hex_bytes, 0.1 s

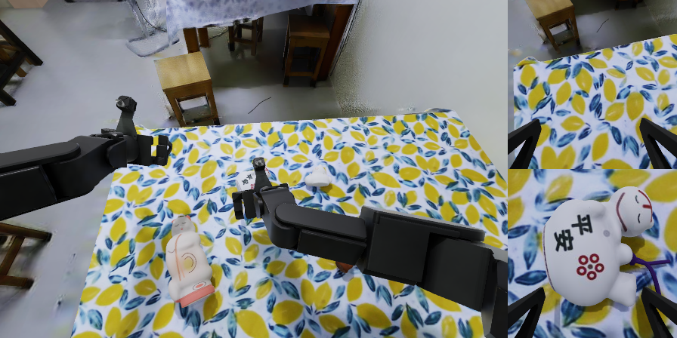R 12 581 241, -19 89 42, 97 10 23, 99. L -258 457 337, 11 74 66, 99 0 -15, 99. Base. Camera 622, 0 86 50, 100 0 0

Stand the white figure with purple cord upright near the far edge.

80881184980080080001B800800800800800800034800800800
